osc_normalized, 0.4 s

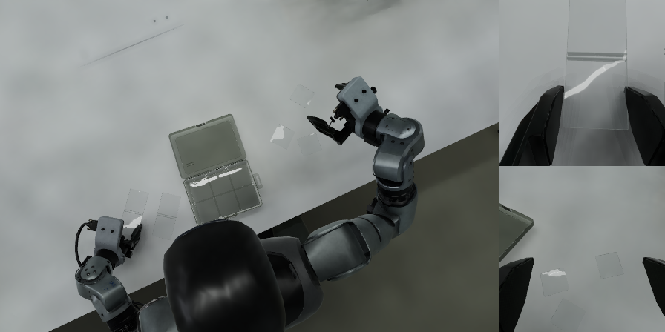R 239 -269 192, 72 36 -60, 41 -91 -5, 82. L 182 235 14, 49 -37 -79, -58 -82 3, 46. Camera 117 -45 864, 10 -5 -99, -39 -92 1

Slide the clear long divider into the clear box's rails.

[0.097, 0.255, -0.038, -0.209, -0.062, 0.393, 0.01, 0.047, -0.127, 0.076, -0.201, 0.027, -0.037, 0.14]
